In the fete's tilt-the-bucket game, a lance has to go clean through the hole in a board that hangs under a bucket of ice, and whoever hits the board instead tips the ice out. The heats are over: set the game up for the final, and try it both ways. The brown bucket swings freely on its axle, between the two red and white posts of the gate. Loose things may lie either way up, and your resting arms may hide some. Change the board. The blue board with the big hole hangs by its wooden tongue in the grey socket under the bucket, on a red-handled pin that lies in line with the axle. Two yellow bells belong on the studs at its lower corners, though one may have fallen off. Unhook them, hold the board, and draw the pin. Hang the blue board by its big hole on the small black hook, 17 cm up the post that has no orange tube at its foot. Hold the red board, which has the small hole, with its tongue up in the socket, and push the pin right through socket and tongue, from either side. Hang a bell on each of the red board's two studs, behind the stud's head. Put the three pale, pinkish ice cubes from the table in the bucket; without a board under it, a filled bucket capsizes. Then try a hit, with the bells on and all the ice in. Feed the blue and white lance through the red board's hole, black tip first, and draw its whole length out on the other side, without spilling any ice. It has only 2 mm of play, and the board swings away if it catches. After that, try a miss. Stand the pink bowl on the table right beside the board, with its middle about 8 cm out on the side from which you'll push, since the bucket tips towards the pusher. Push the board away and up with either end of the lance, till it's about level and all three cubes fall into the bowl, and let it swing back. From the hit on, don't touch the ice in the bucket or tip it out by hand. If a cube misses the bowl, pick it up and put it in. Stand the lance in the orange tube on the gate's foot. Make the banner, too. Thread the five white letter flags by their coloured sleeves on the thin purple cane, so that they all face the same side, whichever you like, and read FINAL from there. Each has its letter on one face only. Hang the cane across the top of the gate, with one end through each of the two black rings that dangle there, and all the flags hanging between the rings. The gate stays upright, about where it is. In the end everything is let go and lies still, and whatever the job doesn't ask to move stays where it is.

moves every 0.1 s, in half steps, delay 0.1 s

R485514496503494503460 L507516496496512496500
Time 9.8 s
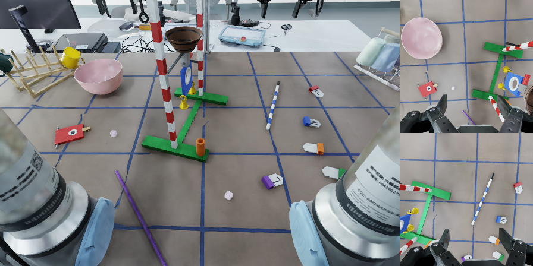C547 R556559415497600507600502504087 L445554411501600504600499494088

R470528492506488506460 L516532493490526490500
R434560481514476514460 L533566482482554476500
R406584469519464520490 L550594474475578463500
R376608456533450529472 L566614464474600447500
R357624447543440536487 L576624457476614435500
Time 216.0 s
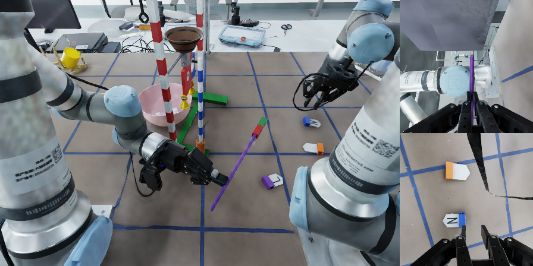C547 R597624395487599502403487521032 L515611314586500449500600500007

R515512504
R507506502
R503502500
hold
hold
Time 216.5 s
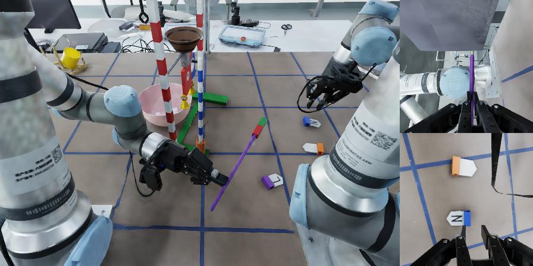C547 R599626396486599503403486519032 L515611314586500449500600500007

hold
R501524501
R503548500
R503574500
R504592499
R503586497
R501574499
R500552497
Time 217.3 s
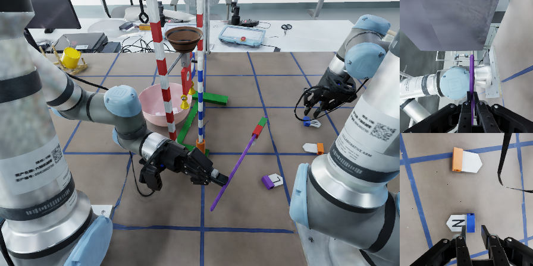C547 R600636396486599503403486519032 L515611314586500449500600500007

R500532497
R500518497500498500468
R500510497500498500468
R499506499500498500468
R499504499
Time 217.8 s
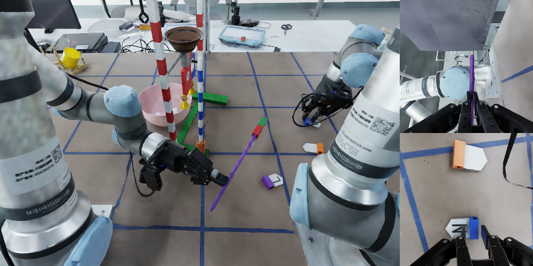C547 R600640396486599503403486519017 L515611314586500449500600500007

R499502499499500501483
R499502499499500501483
R499502499499500501483
hold
R497502497
R497502497
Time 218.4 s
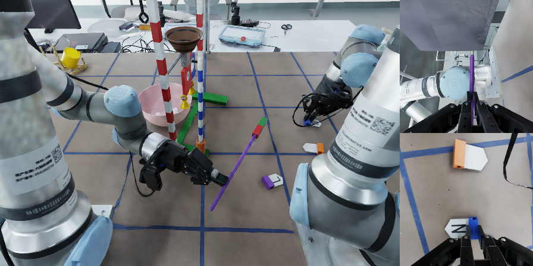C547 R600640396486599502403486519017 L515611314586500449500600500007

R497502497
R499502499
R499502499
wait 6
R497482497
R497462497
R466436494497508497490
R438416493496514496490
R391404483493524490490
R356398472492530489490
R332396456493536484490
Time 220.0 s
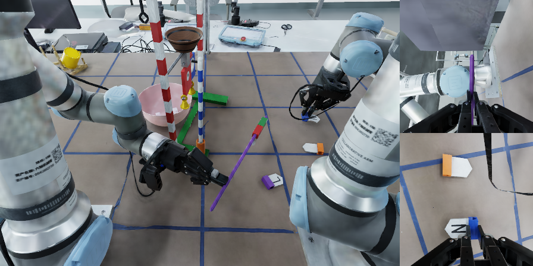C547 R591630395488599501404488526017 L515611314586500449500600500007

R320394443495540483490
R326398432497540483490
R334402427497540483490
R360416427500534486490
R382430427500528489490
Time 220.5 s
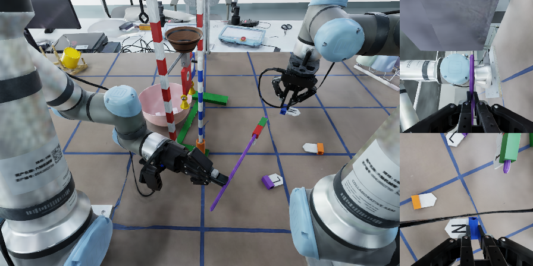C547 R565615386497600499411497545017 L515611314586500449500600500007

R412452435502520493490
R436468442501512496490
R460482458501506499490
R478492471
R489496483
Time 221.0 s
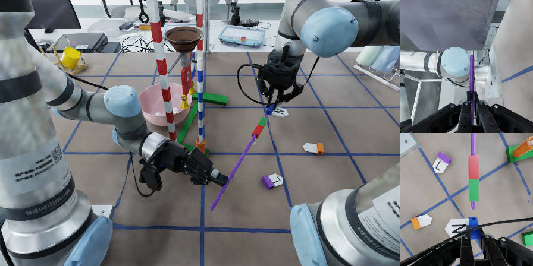C547 R554609377499600500415500552017 L515611314586500449500600500007

R494498491
R497500494
R497500497
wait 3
R496500493
R492502486
R489502480
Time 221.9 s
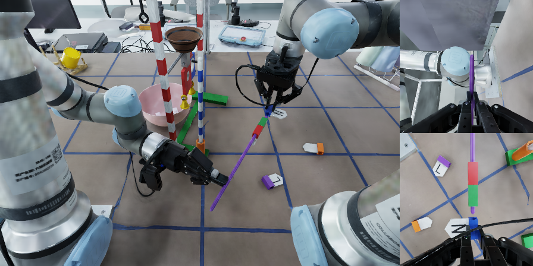C547 R554609376499600500415500552017 L515611314586500449500600500007

R488500479
R481500469
R474500459
R468500447
R463500439
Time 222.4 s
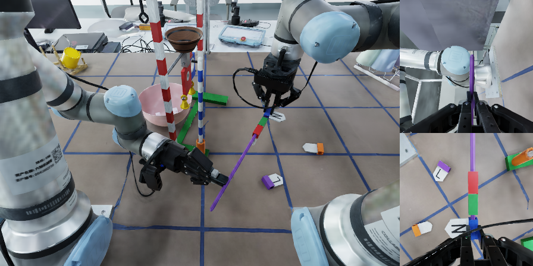C547 R551609372499600500415499552017 L515611314586500449500600500007

R466500441
R468500447
R478500463
R485500476
R493500487499500499515
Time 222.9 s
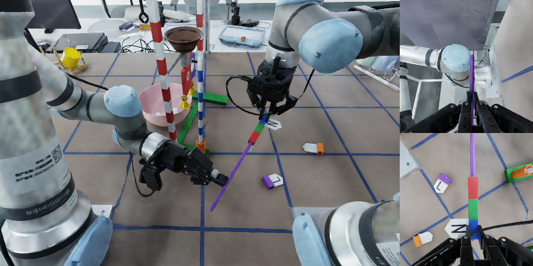C547 R546609364499600500415499552017 L515611314586500449500600500007

R496500493499500499515
R499500496499500499515
R501500499501500499515
R500500500501500499509
hold
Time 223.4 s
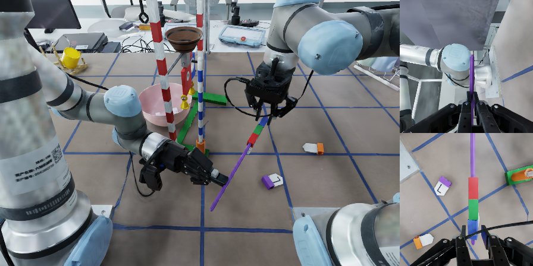C547 R546609363500600500415500552032 L515611314586500449500600500007

hold
hold
hold
hold
hold
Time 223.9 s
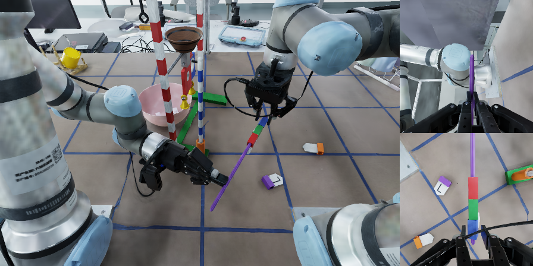C547 R546609363500600500415500552032 L515611314586500449500600500007

hold
hold
hold
hold
hold
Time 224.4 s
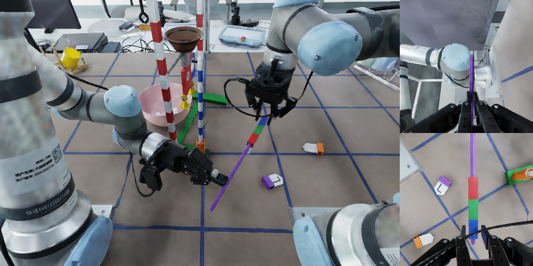C547 R546609363500600500415500552032 L515611314586500449500600500007

hold
R503480500
R504460501
R538450508501500499500
R571448512504498496500
R620472515502490487500
R661496514500482480500
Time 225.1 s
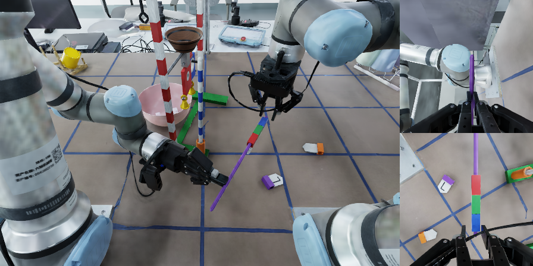C547 R551604364501600501414501551032 L515611314586500449500600500007

R681540509495474474500
R689578503489468472500
R690598497490470476500
R687608495492476483500
R669602487492478491500
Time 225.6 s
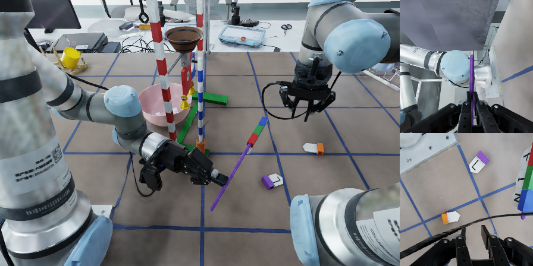C547 R578612365514599499409513539032 L515611314586500449500600500007

R650592483492478500500
R616574482491480503500
R588558482491482506500
R557538487493488504500
R534524492496492504500
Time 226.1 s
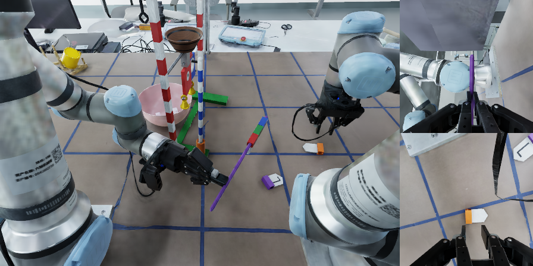C547 R597624363514599497405515529032 L515611314586500449500600500007

R517512495
R509506497
R504504499
hold
hold
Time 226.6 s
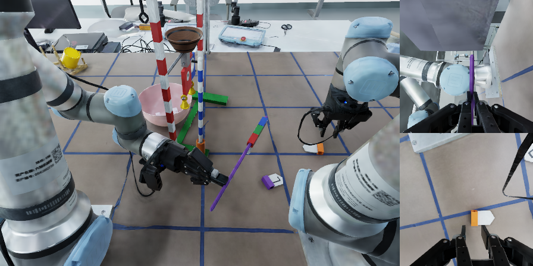C547 R599625363513599496405514527032 L515611314586500449500600500007

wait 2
R500524500
R500548500500502500500
R499572501
R500590503500504500500
R500584500
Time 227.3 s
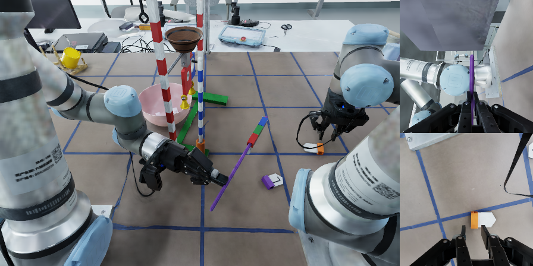C547 R599631363513599496405514527032 L515611314586500449500600500007

R500572500
R499548499
R500530500
R500516500499500499468
R500508500499500499468
